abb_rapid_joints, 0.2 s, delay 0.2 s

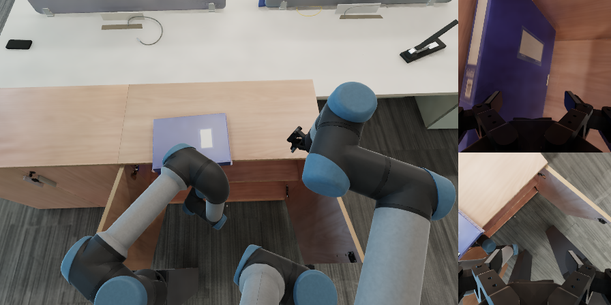R joints -205 -117 115 -90 -89 19, 336 -254 777, 2 0 -100, -69 -73 -1, 85. L joints -217 9 90 -226 -42 -135, 620 180 108, 77 36 -53, 48 22 85, 85. Camera 76 -34 1442, 40 -1 -92, -3 -100 -1
T_ROB_R: MoveAbsJ [-204.8,-116.7,115.1,-89.8,-89.5,18.8], vmax, fine, tool0;
T_ROB_R: g_MoveTo 84.9;
T_ROB_L: MoveAbsJ [-217.1,8.6,90.2,-225.5,-41.6,-135.1], vmax, fine, tool0;
T_ROB_L: g_MoveTo 85.0;

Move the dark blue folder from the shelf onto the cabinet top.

T_ROB_L: MoveAbsJ [-215.2,10.5,86.9,-225.8,-42.8,-132.8], vmax, fine, tool0;
